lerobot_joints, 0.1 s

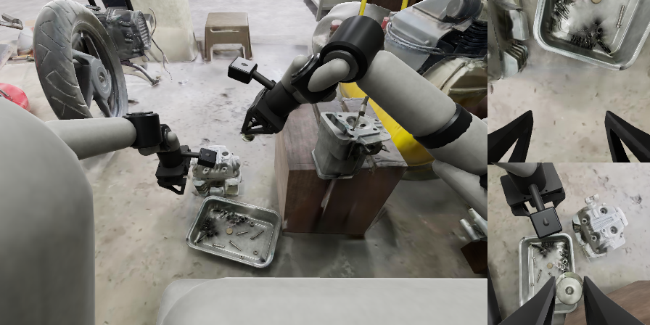R joints -38 28 -36 -129 34 79 -24, 476 54 395, 23 58 -78, 93 -36 1, 23. L joints -53 56 -69 -99 -3 30 -57, 477 236 201, 0 -7 -100, -100 0 0, 63. Torso joints 0. Base. Camera 66 61 723, 68 1 -73, 1 -100 -1
{"right_j1.pos": -38.1, "right_j2.pos": 28.4, "right_j3.pos": -35.6, "right_j4.pos": -129.1, "right_j5.pos": 33.8, "right_j6.pos": 78.7, "right_j7.pos": -24.2, "right_grip.pos": 26, "left_j1.pos": -52.5, "left_j2.pos": 56.0, "left_j3.pos": -68.6, "left_j4.pos": -99.0, "left_j5.pos": -2.9, "left_j6.pos": 30.3, "left_j7.pos": -57.4, "left_grip.pos": 70, "t1.pos": 0.0, "forward.pos": 0.0, "left.pos": 0.0, "turn_left.pos": 0.0}

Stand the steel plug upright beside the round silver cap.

{"right_j1.pos": -39.5, "right_j2.pos": 29.0, "right_j3.pos": -34.4, "right_j4.pos": -127.8, "right_j5.pos": 34.4, "right_j6.pos": 78.7, "right_j7.pos": -25.6, "right_grip.pos": 13, "left_j1.pos": -52.5, "left_j2.pos": 55.6, "left_j3.pos": -69.0, "left_j4.pos": -99.3, "left_j5.pos": -3.5, "left_j6.pos": 30.2, "left_j7.pos": -57.4, "left_grip.pos": 71, "t1.pos": 0.0, "forward.pos": 0.0, "left.pos": 0.0, "turn_left.pos": 0.0}
